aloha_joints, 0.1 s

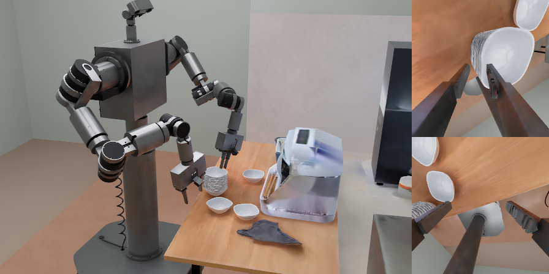R joints 142 -69 24 91 59 -85 -100, 383 -281 138, 5 23 -97, -33 -92 -23, 78. L joints -131 -109 150 -51 -43 79 -35, 396 62 118, -15 -29 -94, -32 -89 33, 23. Camera 937 -1682 922, -32 88 -34, 94 34 0
[-2.286, -1.907, 2.622, -0.882, -0.758, 1.376, -0.619, 0.29, 2.485, -1.205, 0.420, 1.591, 1.028, -1.481, -1.752, 1.00]

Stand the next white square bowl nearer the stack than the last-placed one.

[-2.278, -1.909, 2.622, -0.876, -0.755, 1.362, -0.607, 0.30, 2.485, -1.205, 0.420, 1.591, 1.028, -1.481, -1.752, 1.00]
